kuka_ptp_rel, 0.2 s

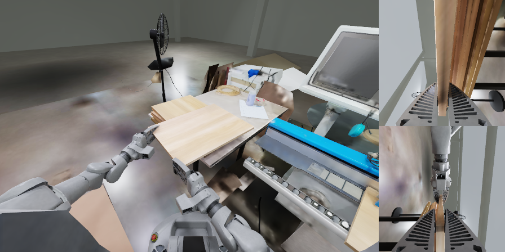R joints -101 -20 -35 -96 -83 -1 -20, 229 82 130, 81 59 0, 0 0 100, 22. L joints 59 30 38 -40 59 -24 38, 479 207 131, 90 -44 0, 0 -1 -100, 24. Base. Camera -224 26 665, 81 -1 -59, 0 -100 1

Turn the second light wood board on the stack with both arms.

R: PTP_REL {A1 0.40, A2 0.58, A3 -0.33, A4 0.46, A5 -0.28, A6 -0.18, A7 0.16}
R: GRIP(0.0)
L: PTP_REL {A1 -1.78, A2 -1.13, A3 0.77, A4 3.13, A5 0.48, A6 -0.70, A7 1.05}
L: GRIP(0.0)
